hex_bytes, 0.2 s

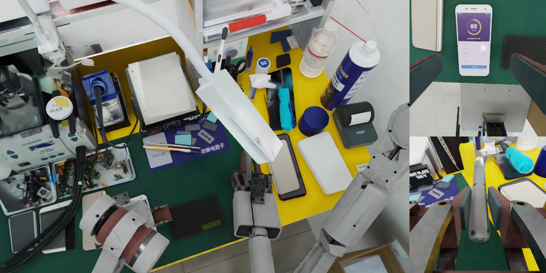R 102 758 264, 1 42 91, 99 12 -6, 21. L -134 714 106, -4 99 10, 94 1 35, 78. Camera 808, 0 92 39, 100 0 0

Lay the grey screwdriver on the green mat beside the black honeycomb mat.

7B978A6E1B197E470CE1B7FE8007F87FB81181400D
